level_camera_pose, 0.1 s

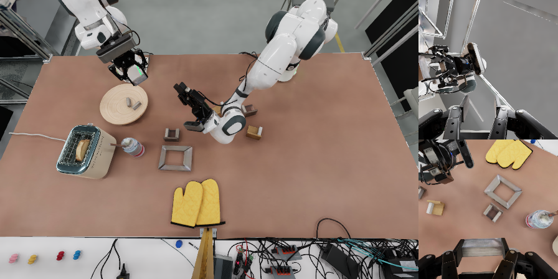R -299 556 479, 27 93 -26, -79 6 -61, 62. L -122 525 418, -58 -74 35, 63 -67 -38, 44. Camera 931, -1 94 35, 100 1 0
R425639370527593474421506439062 L469631355442426535563433462044

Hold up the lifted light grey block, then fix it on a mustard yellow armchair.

R436632368532592477429507430022 L470631355442426535563433462044
